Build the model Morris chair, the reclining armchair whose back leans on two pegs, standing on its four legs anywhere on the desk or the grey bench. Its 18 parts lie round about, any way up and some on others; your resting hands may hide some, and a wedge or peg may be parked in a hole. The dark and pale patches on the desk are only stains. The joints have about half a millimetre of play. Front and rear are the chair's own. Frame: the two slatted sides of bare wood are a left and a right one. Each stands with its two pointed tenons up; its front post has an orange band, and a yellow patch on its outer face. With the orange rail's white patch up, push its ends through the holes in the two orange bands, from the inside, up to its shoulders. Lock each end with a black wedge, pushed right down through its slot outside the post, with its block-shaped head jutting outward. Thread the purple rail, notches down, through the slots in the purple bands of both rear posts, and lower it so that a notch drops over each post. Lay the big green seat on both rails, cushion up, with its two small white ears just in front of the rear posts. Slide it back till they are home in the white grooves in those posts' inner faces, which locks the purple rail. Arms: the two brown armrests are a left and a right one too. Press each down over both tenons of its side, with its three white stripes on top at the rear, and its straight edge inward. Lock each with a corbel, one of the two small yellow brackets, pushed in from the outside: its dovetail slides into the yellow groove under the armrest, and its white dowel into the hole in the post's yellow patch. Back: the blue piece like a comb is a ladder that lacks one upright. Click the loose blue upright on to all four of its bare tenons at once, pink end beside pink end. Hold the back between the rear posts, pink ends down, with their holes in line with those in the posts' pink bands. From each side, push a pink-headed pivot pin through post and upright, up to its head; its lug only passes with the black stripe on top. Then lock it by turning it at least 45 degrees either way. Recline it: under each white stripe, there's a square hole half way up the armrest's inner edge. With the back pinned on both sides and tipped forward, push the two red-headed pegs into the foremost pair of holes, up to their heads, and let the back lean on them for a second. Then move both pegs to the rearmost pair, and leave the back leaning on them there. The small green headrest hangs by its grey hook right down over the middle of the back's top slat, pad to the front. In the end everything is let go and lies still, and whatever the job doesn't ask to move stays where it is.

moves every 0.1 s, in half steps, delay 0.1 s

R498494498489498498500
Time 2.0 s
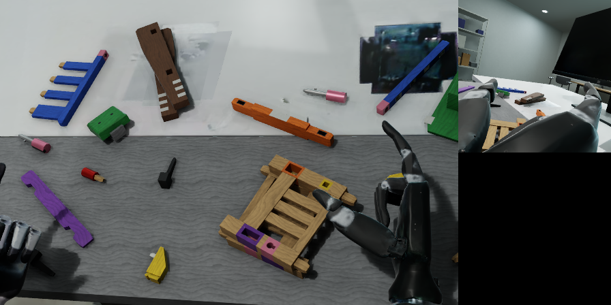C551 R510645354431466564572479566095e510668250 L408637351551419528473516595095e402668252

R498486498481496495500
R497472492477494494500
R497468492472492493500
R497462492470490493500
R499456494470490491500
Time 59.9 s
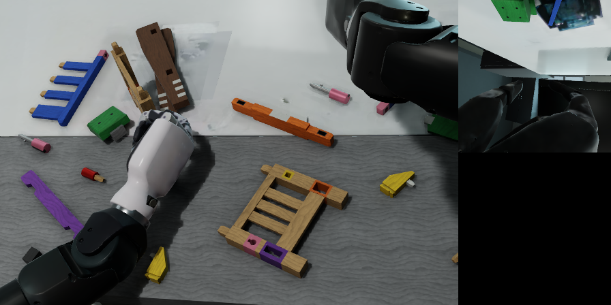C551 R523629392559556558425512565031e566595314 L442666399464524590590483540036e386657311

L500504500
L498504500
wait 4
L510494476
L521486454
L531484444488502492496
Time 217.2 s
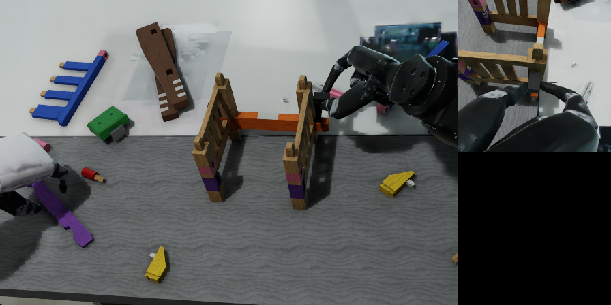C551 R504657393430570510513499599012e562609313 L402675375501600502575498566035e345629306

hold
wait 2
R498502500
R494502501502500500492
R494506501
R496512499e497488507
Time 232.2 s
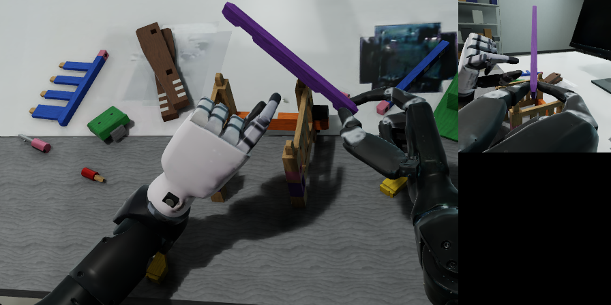C551 R511630363419499559559498581007e572636273 L488633371570497572545424453033e409662308

R572524492487482470497e565400479
R573530489487482470497
R571530490487482472497
R572532492487482472497
R570532492487482472497
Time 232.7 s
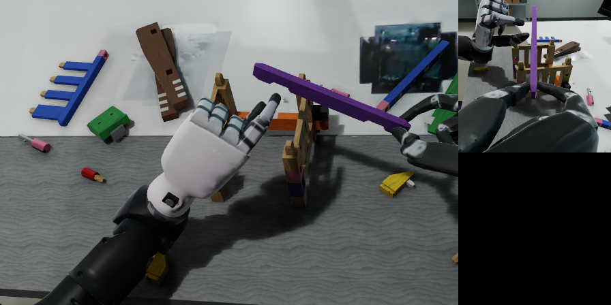C551 R525637360412524540541497591007e584617269 L488633371570498572545424453033e409662308

R564542495490484475497
R556550496492486477497
R534534498494494487497
R520536499495496495497
R515548495497492494497
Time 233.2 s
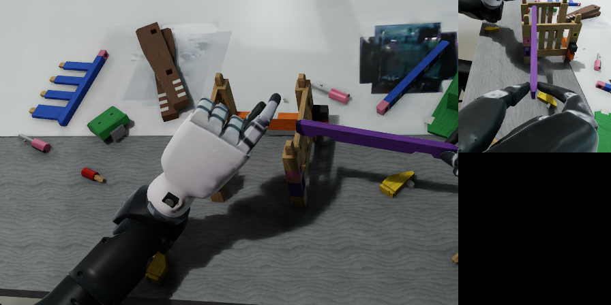C551 R536648359413542527529499596007e587611268 L488633371570498572545424453033e408662308

R521568494494492491497 L494504499495502509500
R517574493493492493497 L487506498493500517500
R513570496493494495497 L477506496492498524500
R508564497495496495497 L473508495489500528500
R494548501497498496497 L470508493489500532500
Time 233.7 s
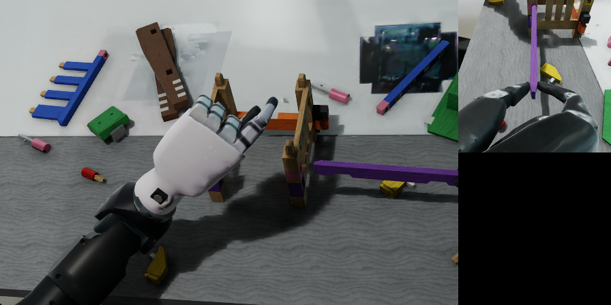C551 R541662358415549520522500597007e585615270 L486635371569512571556428459033e402661308

R481534505498498498497 L468504493489500532500
R482516503 L469500495489500530500
R490506502 L467500498489500530500
Re495514495 L469500497489500532500e429452547
Re497514492 L471496497491500532500e429440557
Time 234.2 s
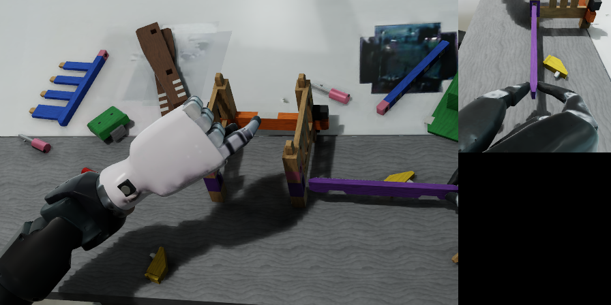C551 R538668358415550517521501598007e583619272 L479640369561542568575442468033e388657311

L471498497494500536500
R499506496 L473498498492500534500
L479498495491502530500e460436553
L481498495491502530500e461428557
L478498500495502529500
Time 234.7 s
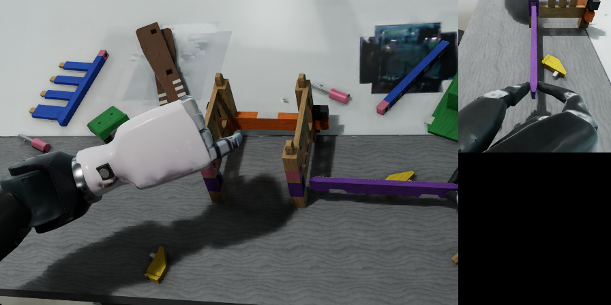C551 R538668359415550518521501598007e582621271 L473643367544565561589463475033e376645322

L480492501494502525500
L482496501492500526500e483432545
L484496501494500525500e484424549
L480494503495502527500
Re497512494 L480494503493502528500
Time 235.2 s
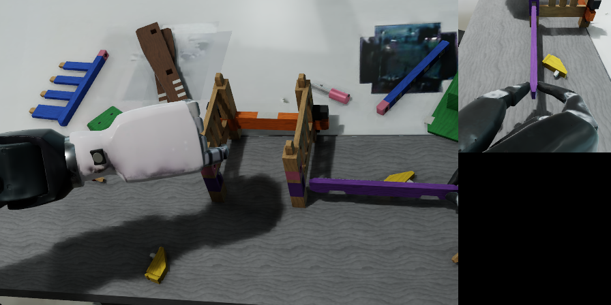C551 R538668359415550518521501598007e582621271 L467646366527580554596483477034e371630332

Re495512493 L486502511494500523500
L491510516497500517500e501438532
L494512513496498513500e499440529
L496508513499500508500
L504504511
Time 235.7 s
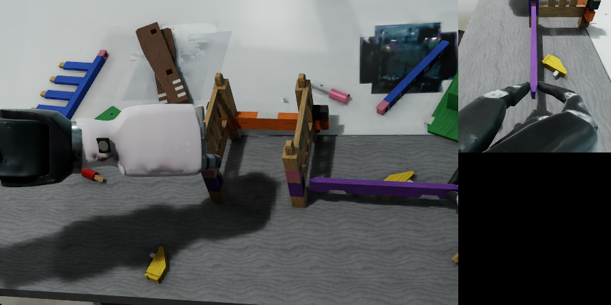C551 R539668359415550518521501598007e582622271 L463650367512586549598499478034e371618338

L506508509
L505510507e500470512
L507512505e501462516
L504508510
L502500512
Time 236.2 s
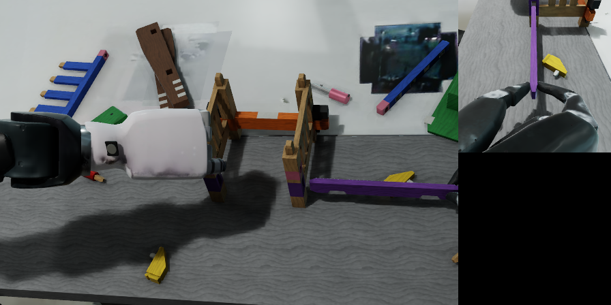C551 R539668359415550518521501598007e582622270 L464654368512587548597499477034e371614340

L503494508
L505494503e501480508
L505494503e501480508
L503492504
L502492502
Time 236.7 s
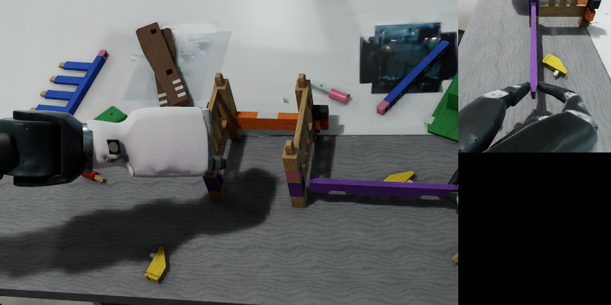C551 R539668359415550518521501598007e582622270 L464654369511586549597500478034e372612341

L502496500
hold
hold
hold
hold
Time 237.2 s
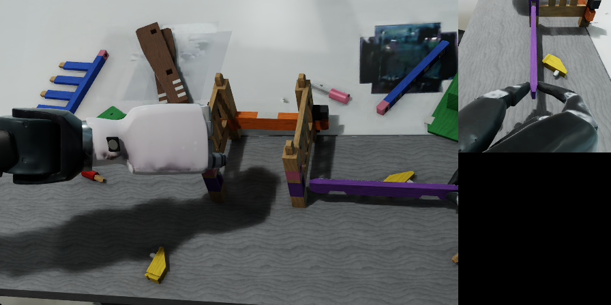C551 R539668359415550518521501598007e582622270 L464653370512586550597499478034e372611341

hold
R498498500 L501508504
R496498501 L501514508
R494496501 L501514508
R496496501500502502497 L501514508e506478509
R496496501 L503516506e508474511
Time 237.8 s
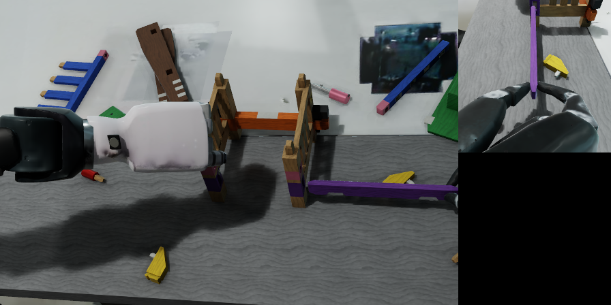C551 R538668358415550517521502598007e582622270 L464655371512586549598499478034e372611342

L499510508
L501506508
L503508508
L501508504500500500464
L502506502500502500464e503492504
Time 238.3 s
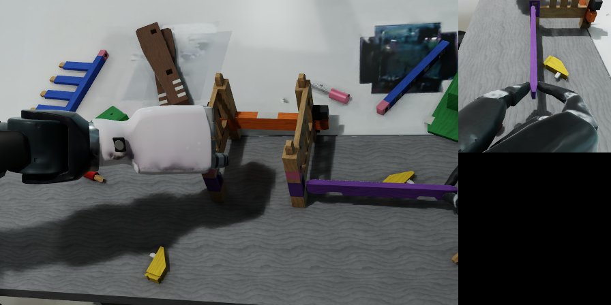C551 R538668358415550518521502598007e582622270 L464657373512586549598499478025e373609343

L502504500500502500489e503490504
L500504500500500502488
L498504500500500500488
L500504498
hold
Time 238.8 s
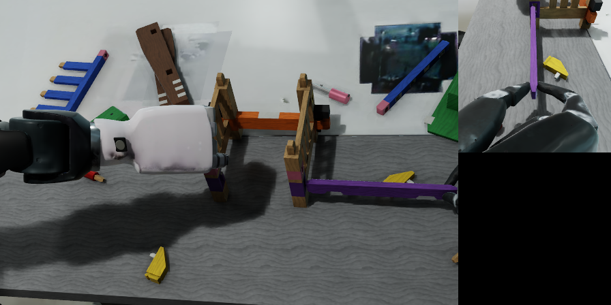C551 R537668358415550518521501598007e582622270 L465657373513586549597498477017e373608343

hold
hold
hold
R500498500
R502498502500502500497
R504498501
R504500501500504500497
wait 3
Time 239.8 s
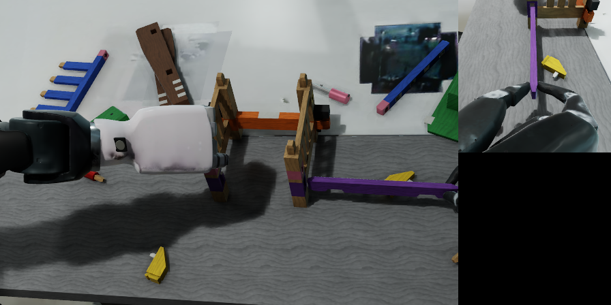C551 R538668359416550519523501597007e582623270 L465657373513586549597498477017e373608343

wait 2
R496498501
R494498501498498500497
R490498502
R489500504
R485498505
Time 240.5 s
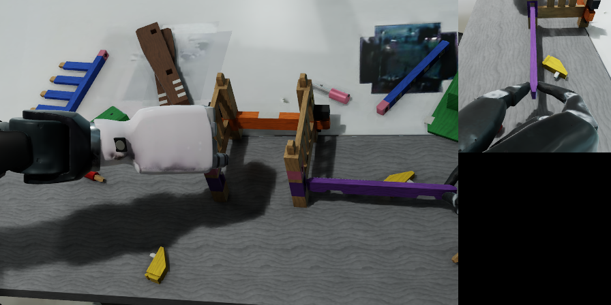C551 R537668359416551519523502597007e582623270 L465657373513586549597498477017e373608343

R481498505
R479498506
R481498505
R481498505
R481498505
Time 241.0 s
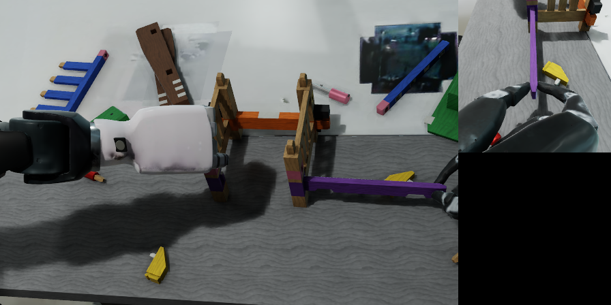C551 R534668359416550519524503597007e581623271 L465657373513586549597498477017e373608343

R481498505
R481496507
R479496508
R479496506
R479496506
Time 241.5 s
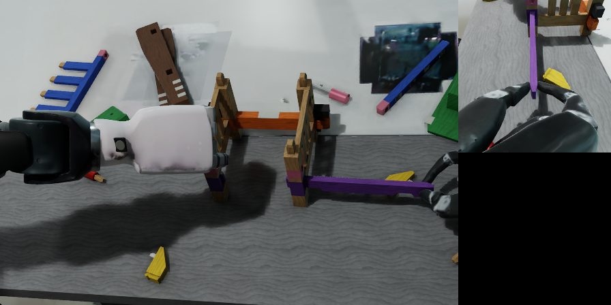C551 R531668360415550519524503597007e580624272 L465657373513586549597498477017e373608343

R481498505
R481498505
R479496506
R479496506
R479496506
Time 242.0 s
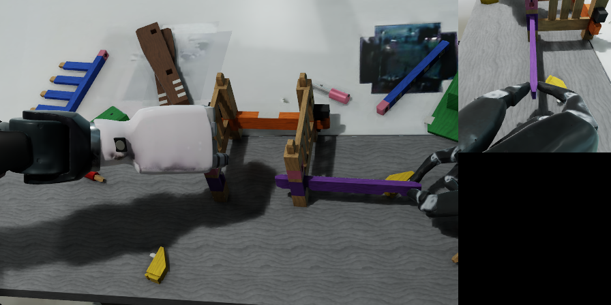C551 R527668361415550519524503597007e579626273 L465657373513586549597498477017e373608343

R479498506
R479498506
R479496506
R481496505
R481496505
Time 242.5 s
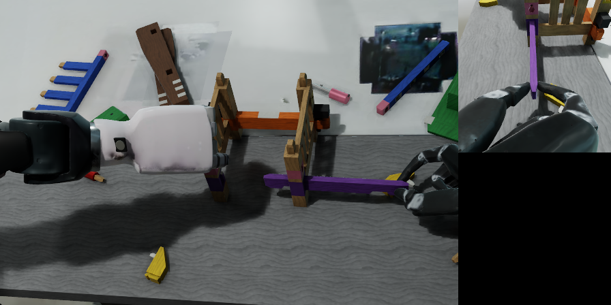C551 R523668362415550519524503597007e578627275 L465657373513586549597498477017e373608343

R479498506
R479498506e499494516
R479498506e499492518
R481496505
R481496505
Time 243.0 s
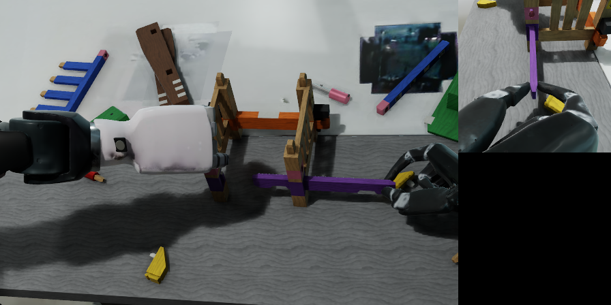C551 R520668363416550519524502597007e577627277 L465657373513586549597498477017e373608343

R481496505
R478498504
R478498504
R478498504e497492519
R479498506e499488520
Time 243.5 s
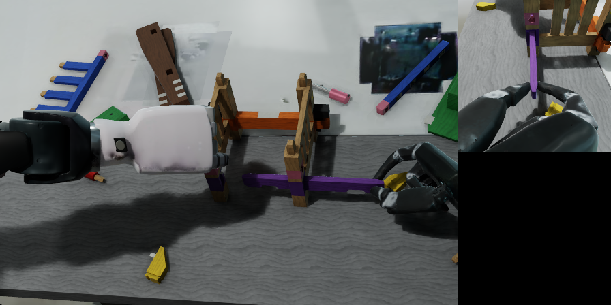C551 R516668363416550520524502597007e576627279 L465657373513586549597498477017e373608343

R481496505
R483496505
R480496503
R478496504
R478498504
